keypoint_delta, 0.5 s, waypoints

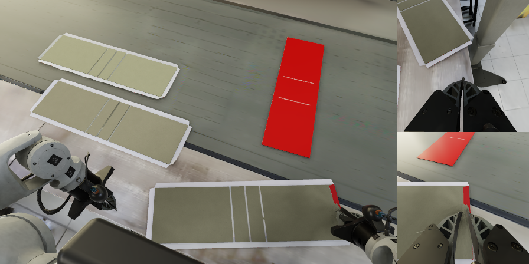R 403 743 159, -1 77 64, 100 0 2, 15. L -234 715 165, 37 91 -21, -49 0 -87, 0. Camera 771, 0 87 49, 100 0 0

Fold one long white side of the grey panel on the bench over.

R500472500494500499503501500
